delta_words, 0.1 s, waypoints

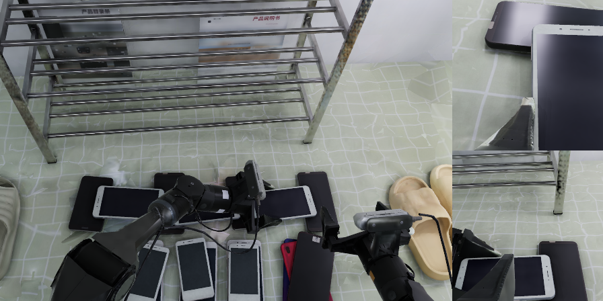R 279 710 325, -11 38 92, 99 0 12, 100. L 159 876 415, 87 47 14, 16 0 -99, 79. Camera 903, 5 84 54, 100 -6 0

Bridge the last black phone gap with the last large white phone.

R up 1 away 1 ccw 1 open 1 L right 3 down 7 away 3 ccw 1 tipright 1 close 18
